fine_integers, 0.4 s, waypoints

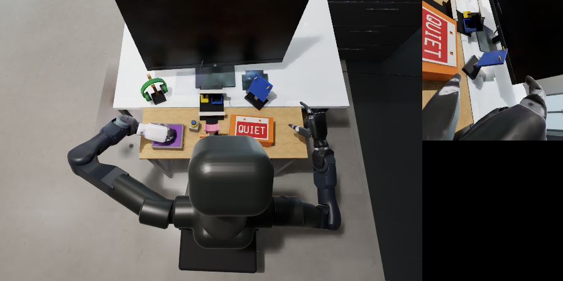R 392 -327 247, 73 58 -38, 57 -20 79, 93, tips 18 66 175, 19 174 184, 0 92 117, -19 97 119, -36 103 117. L 380 252 84, 48 -31 -82, -53 -85 2, 63, tips -5 82 166, -4 159 177, 10 97 113, 24 100 112, 41 104 109. Camera -16 19 1138, 31 1 -95, 0 -100 -1
39202,-32747,24746,16205,18440,16226,9252,1847,6611,17455,1916,17374,18390,-5,9221,11679,-1855,9698,11945,-3587,10291,11652,38014,25193,8401,27333,-7707,8466,6277,-530,8187,16617,-450,15868,17654,966,9688,11262,2435,9998,11203,4120,10368,10854

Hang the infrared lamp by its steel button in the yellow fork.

39178,-32685,24761,16280,18493,16206,9136,1851,6559,17451,1925,17460,18360,-5,9221,11679,-1855,9698,11945,-3587,10291,11652,38732,24760,7351,27327,-7814,8384,6771,-514,8273,16607,-433,15763,17661,966,9688,11262,2435,9998,11203,4119,10368,10850
